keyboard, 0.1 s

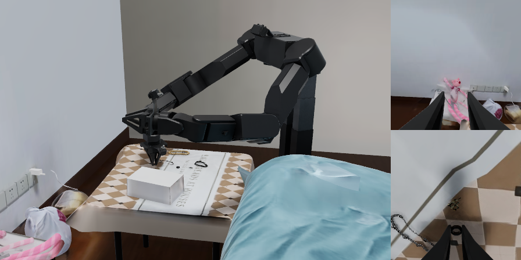R -177 808 1808, -1 100 2, -88 0 -47, 14. L -218 472 1403, -98 -5 18, 18 0 98, 29. Camera 832, 0 34 94, 100 0 0

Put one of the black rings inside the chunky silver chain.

R> d14 r6 w1 x2
